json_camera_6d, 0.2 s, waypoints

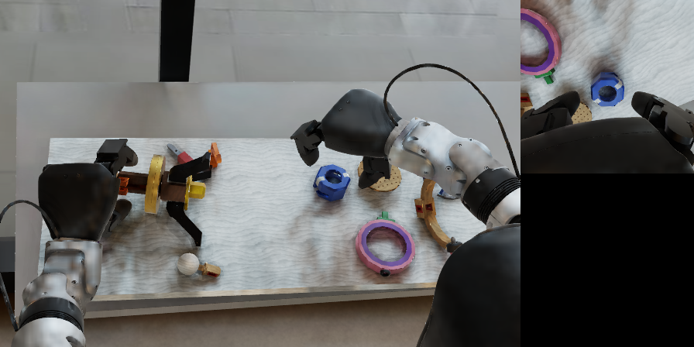R 100 -5 890, -13 62 78, -91 -39 16, 59, tips -24 63 126, -23 131 118, -53 60 56. L -167 12 837, 23 -16 96, 17 -97 -20, 42, tips 4 57 129, 4 108 133, 42 40 58. Camera 780, 14 -61 -78
{"right": {"position": [0.100, -0.005, 0.890], "rotation": [-0.397, 0.687, -0.609, -0.909, -0.387, 0.156], "gripper": 0.059, "thumb": [-0.024, 0.063, 0.126], "index": [-0.023, 0.131, 0.118], "middle": [-0.053, 0.060, 0.056]}, "left": {"position": [-0.167, 0.012, 0.837], "rotation": [-0.957, -0.209, 0.199, 0.169, -0.965, -0.198], "gripper": 0.042, "thumb": [0.004, 0.057, 0.129], "index": [0.004, 0.108, 0.133], "middle": [0.042, 0.040, 0.058]}}

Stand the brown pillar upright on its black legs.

{"right": {"position": [0.100, -0.005, 0.890], "rotation": [-0.396, 0.688, -0.608, -0.909, -0.387, 0.155], "gripper": 0.065, "thumb": [-0.024, 0.063, 0.126], "index": [-0.023, 0.130, 0.118], "middle": [-0.053, 0.060, 0.056]}, "left": {"position": [-0.165, 0.010, 0.843], "rotation": [-0.956, -0.211, 0.202, 0.169, -0.964, -0.205], "gripper": 0.038, "thumb": [0.004, 0.056, 0.129], "index": [0.004, 0.108, 0.133], "middle": [0.042, 0.040, 0.058]}}
